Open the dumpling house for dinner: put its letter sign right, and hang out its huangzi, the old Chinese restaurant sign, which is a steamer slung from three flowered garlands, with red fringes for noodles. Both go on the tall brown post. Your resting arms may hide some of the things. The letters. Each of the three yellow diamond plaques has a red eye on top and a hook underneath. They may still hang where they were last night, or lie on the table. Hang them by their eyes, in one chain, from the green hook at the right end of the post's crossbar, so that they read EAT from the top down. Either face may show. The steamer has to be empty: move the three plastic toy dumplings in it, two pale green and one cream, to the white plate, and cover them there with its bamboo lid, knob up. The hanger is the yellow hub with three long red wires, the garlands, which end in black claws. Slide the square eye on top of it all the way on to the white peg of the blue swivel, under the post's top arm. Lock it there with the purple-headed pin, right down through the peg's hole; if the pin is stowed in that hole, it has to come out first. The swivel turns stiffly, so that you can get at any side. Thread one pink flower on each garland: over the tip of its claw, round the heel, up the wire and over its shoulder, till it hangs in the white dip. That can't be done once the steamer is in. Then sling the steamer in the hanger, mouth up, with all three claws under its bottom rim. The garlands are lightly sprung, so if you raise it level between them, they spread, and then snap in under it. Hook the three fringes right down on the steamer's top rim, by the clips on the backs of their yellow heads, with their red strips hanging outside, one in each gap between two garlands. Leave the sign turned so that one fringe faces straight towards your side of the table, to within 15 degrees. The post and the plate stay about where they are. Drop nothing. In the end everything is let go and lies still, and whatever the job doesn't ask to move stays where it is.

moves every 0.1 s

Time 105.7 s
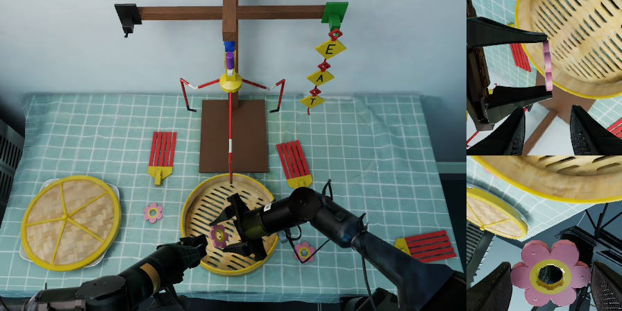C565 R488695291424564493537534414056 L479680287552571548422562493031

R491484502500502505490 L500504498
R494485502501501504490 L500504499
R495486502501501504490 L499504500
R495486502501501504490 L500503500
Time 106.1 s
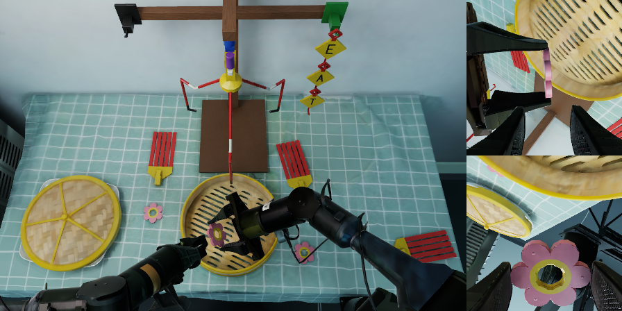C565 R487694292423563494536535413056 L479681287551571548422562492031

R496488501501501504490
R497490500
R499493500
R500496500
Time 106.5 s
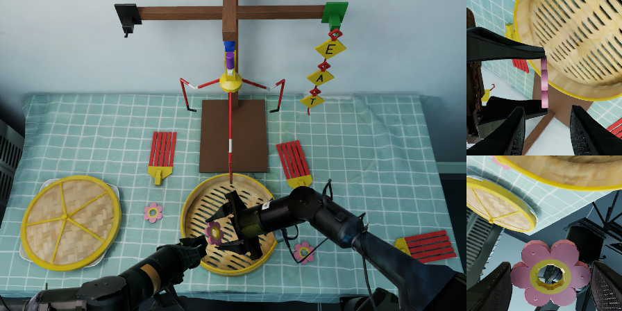C565 R486692292421561494534536413056 L479681287551571548422562492031

hold
hold
hold
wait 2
L505504503500501499495
